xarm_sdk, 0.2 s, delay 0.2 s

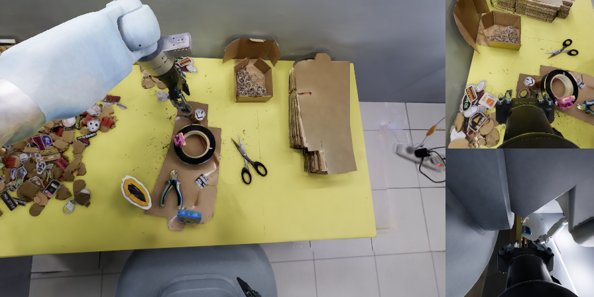R 43 -121 0, 77 64 -1, 0 1 100, 22. L 578 27 30, -13 -32 -94, -99 -4 14, 61. Camera 306 3 703, 18 -12 -98, -3 -99 11
right.set_servo_cartesian([43.3, -121.4, -0.5, 90.3, 0.2, 129.8])
right.set_gripper_position(184)
left.set_servo_cartesian([577.5, 26.9, 29.7, 171.2, -18.0, -85.1])
left.set_gripper_position(500)

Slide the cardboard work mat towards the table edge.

right.set_servo_cartesian([43.1, -121.2, -0.7, 90.4, 0.1, 129.8])
right.set_gripper_position(180)
left.set_servo_cartesian([575.7, 28.7, 17.2, 171.2, -18.0, -85.0])
left.set_gripper_position(501)
